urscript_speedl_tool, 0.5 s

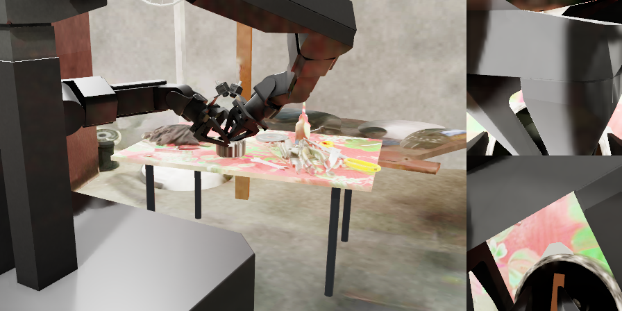R -12 316 1228, -68 72 10, 57 44 69, 17. L -4 319 1234, 78 57 -26, -33 1 -95, 75. Camera 361, 0 28 96, 100 -1 0

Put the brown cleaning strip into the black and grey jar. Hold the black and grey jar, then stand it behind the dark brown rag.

speedl(in_tool([0.005, -0.005, -0.043, 0.00, 0.00, 0.00]), a=5) # right
rq_move(212) # right
speedl(in_tool([0.003, 0.000, -0.002, 0.00, 0.00, 0.00]), a=5) # left
rq_move(76) # left
